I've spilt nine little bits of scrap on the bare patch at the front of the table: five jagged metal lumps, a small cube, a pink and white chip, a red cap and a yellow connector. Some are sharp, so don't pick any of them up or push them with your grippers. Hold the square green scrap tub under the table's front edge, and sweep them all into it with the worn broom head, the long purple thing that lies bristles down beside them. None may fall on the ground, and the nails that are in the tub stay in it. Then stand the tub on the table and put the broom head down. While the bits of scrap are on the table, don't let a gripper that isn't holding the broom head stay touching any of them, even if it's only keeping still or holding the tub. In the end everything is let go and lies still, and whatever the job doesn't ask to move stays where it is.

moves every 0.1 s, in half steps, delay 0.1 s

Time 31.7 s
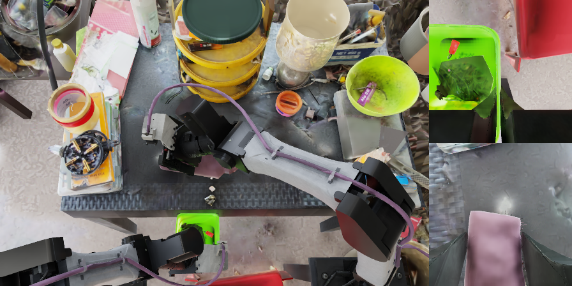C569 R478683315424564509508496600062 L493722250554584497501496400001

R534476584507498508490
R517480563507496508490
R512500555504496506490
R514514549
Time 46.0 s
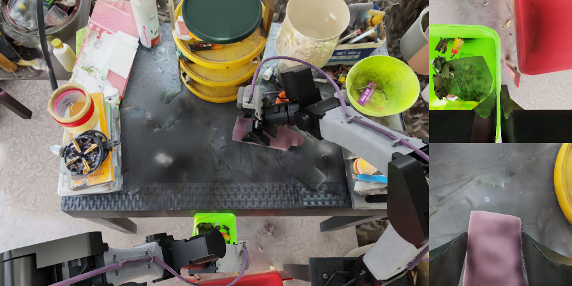C569 R522690335419558511510494599062 L504722250554584497501496400001

R502492500
R502494500
R502496500
hold
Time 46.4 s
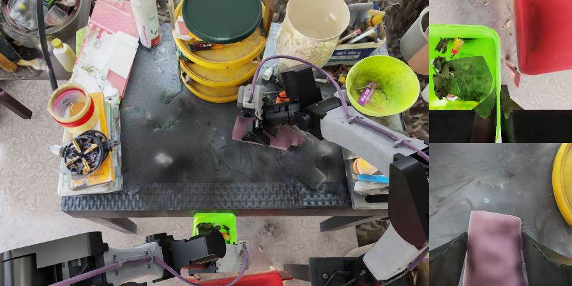C569 R522689335419557512510493599062 L504722250554584497501496400001

hold
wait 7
R502522500494500500490 L499496484
R502540500488500501490 L496490468
R502554498486500501490 L494460470
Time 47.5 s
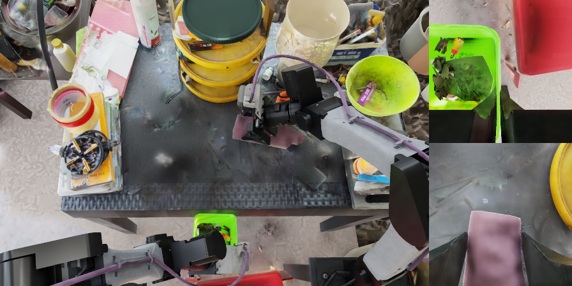C569 R523688336418557513510493599062 L505721248555584496499496400001

R500566494482498501490 L489440483504494504500
R497564488482498499490 L498442498506492500500
R497556486484498499490 L521428509508492493500
R497548486486498501490 L523418512510494493500
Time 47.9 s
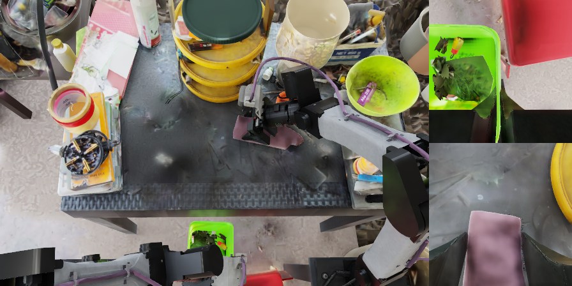C569 R523693338419557512511495599062 L501713243552585495498496400001

R497550484486496501490 L521414513510494495500
R499548482486496499490 L525406512510496493500
R501544482486496499490 L523404512510496493500
R501538482488498499490 L521408513510496493500
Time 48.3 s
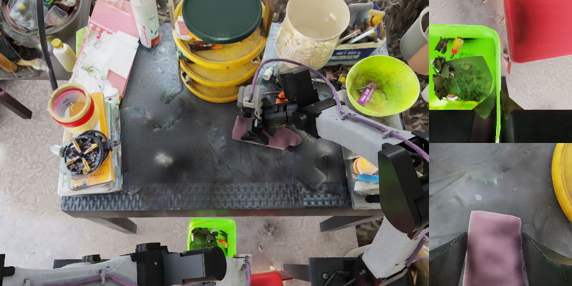C569 R523694338418556512511495599062 L502701244552586498499498400001

R499536482488498501490 L523406510510496493500
R501536482488498499490 L521406513510496493500
R501536482488496499490 L519408511510496493500
R499534484488496499490 L517406515510496493500
